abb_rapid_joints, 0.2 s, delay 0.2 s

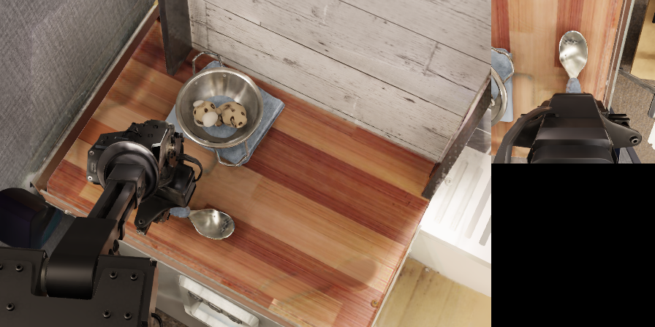R joints 24 8 40 4 42 104, 241 95 37, 0 0 -100, -99 -11 0, 21. Camera 26 -118 864, 33 18 -93, 47 -88 0
MoveAbsJ [23.7,7.7,39.7,4.2,41.7,103.8], vmax, fine, tool0;
g_MoveTo 20.7;

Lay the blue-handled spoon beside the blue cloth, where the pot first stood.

MoveAbsJ [24.6,10.1,40.6,4.8,38.0,103.9], vmax, fine, tool0;
g_MoveTo 0.0;
